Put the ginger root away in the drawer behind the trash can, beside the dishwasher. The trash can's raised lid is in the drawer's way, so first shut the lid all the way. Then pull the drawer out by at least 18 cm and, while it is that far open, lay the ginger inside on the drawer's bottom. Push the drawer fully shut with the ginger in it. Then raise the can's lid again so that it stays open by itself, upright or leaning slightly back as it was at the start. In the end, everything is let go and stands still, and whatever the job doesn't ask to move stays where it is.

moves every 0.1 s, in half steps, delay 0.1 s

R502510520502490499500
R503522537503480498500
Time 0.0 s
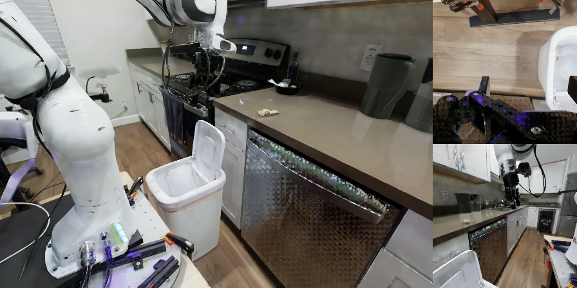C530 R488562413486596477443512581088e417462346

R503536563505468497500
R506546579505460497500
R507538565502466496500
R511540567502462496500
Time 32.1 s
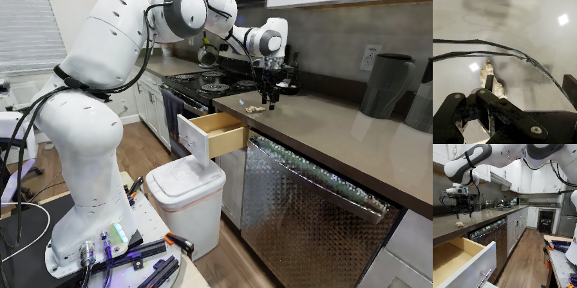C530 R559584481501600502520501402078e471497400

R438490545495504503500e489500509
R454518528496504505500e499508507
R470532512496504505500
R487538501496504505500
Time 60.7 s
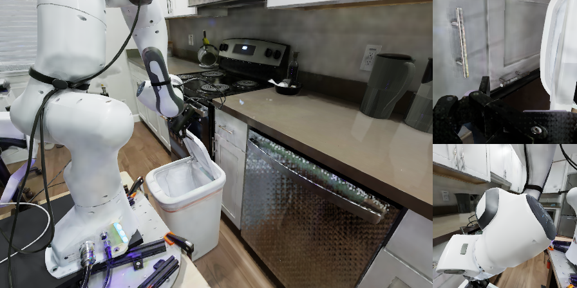C530 R479618487557572539440569460087e440478397

R564486551499496498500
R563492554
R553498548499496498500
R546502545
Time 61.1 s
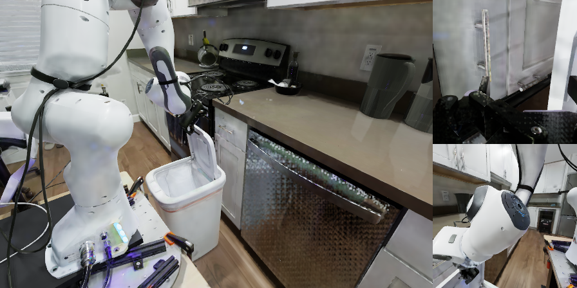C530 R490614494560570539441572462087e443480399

R537506541498494504500e527524519
R532506537498492504500e526522517
R522506531496492505500
R516506528496492505500
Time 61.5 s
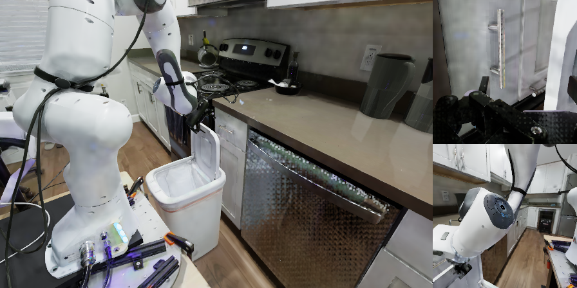C530 R495614497561569539442572463087e446482401

R510506526496492505500
R508506526496494505500
R507506524496494505500
R508506523496494505500
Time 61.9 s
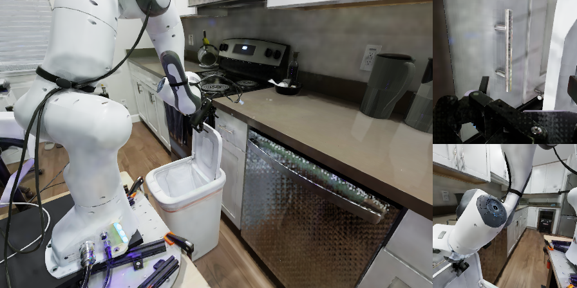C530 R498615499561569540442573462087e447484402

R508506523497494506500
R506504519497494506500
R502504515497494506500
R498504513496494505500
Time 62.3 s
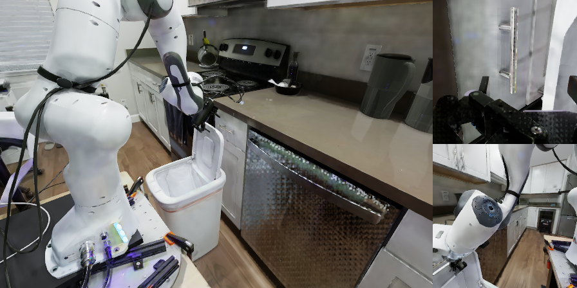C530 R500615501560569540442572462087e448485403

R493502511496494505500
R493502511496494505500
R493502511496496505500
R495502507
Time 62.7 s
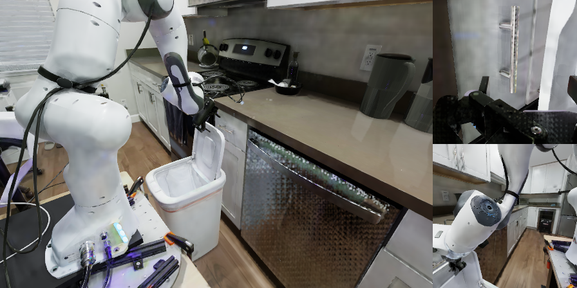C530 R500615502560570540442572461087e449485403

R499502505
hold
hold
hold
